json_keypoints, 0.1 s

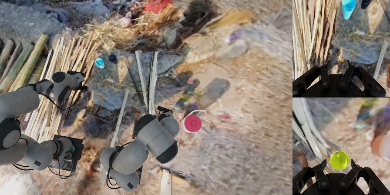R 345 -462 122, 9 -2 -100, -18 -98 1, 89. L 460 202 286, 10 5 -99, 2 -100 -5, 64. Camera 201 -361 1450, 23 4 -97, 17 -98 0
{"right": {"points": [334.2, -459.6, 241.3, 354.8, -408.7, 121.4, 335.6, -516.2, 122.3]}, "left": {"points": [449.0, 196.2, 405.2, 461.4, 160.0, 284.0, 459.6, 244.2, 287.9]}}

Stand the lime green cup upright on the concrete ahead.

{"right": {"points": [336.7, -464.4, 223.5, 357.3, -414.0, 103.4, 338.6, -521.6, 104.7]}, "left": {"points": [448.8, 196.2, 405.2, 461.3, 160.1, 284.0, 459.4, 244.0, 287.9]}}
